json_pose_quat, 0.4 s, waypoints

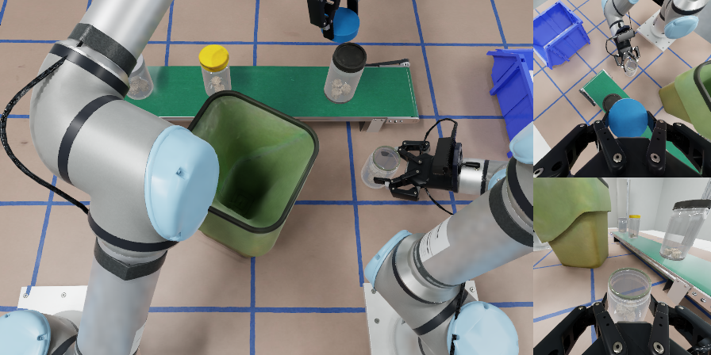R 382 -300 58, 32 84 -45, 94 -35 0, 71. L 560 -172 320, -20 -21 -96, -72 69 0, 72. Camera 0 -5 926, 38 -3 -93, -2 -100 3
{"right": {"position": [0.382, -0.300, 0.058], "rotation": [0.298, -0.699, -0.485, -0.432], "gripper": 0.071}, "left": {"position": [0.560, -0.172, 0.320], "rotation": [0.136, 0.390, -0.909, 0.056], "gripper": 0.072}}

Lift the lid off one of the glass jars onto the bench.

{"right": {"position": [0.381, -0.300, 0.058], "rotation": [0.299, -0.698, -0.486, -0.433], "gripper": 0.031}, "left": {"position": [0.661, -0.124, 0.200], "rotation": [0.119, 0.494, -0.859, 0.066], "gripper": 0.032}}
